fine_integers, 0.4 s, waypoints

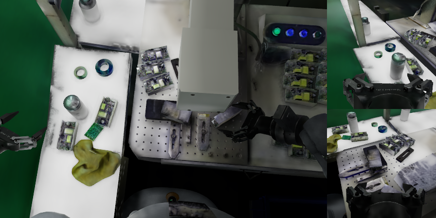R 363 -127 118, 32 63 -71, 90 -43 2, 88. L 303 454 144, 74 -32 -59, -40 -92 0, 102. Camera 95 44 973, 31 3 -95, 8 -100 0
36337,-12692,11779,-21913,-13902,-9119,8845,30294,45390,14350,25933,-5385,13219,10180

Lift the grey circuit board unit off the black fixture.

37936,-3682,10505,-20411,-16270,-7460,8750,30294,45390,14350,25933,-5385,13219,10180
